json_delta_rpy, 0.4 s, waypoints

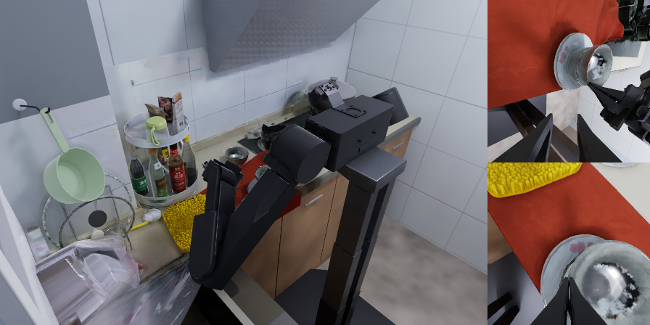R 267 29 109, 45 40 -80, 81 -57 17, 2. L 275 181 172, 14 -71 -69, 7 -69 72, 25. Camera -441 762 890, 63 -53 -56, -64 -76 0

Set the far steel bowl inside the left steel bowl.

{"right": {"position": {"x": -1.7, "y": 2.0, "z": -3.8}, "rotation": {"roll": -0.6, "pitch": 0.3, "yaw": 0.5}, "grip": 0.00}, "left": {"position": {"x": -1.2, "y": 7.0, "z": -5.9}, "rotation": {"roll": 1.0, "pitch": 1.1, "yaw": 0.7}, "grip": 0.26}}
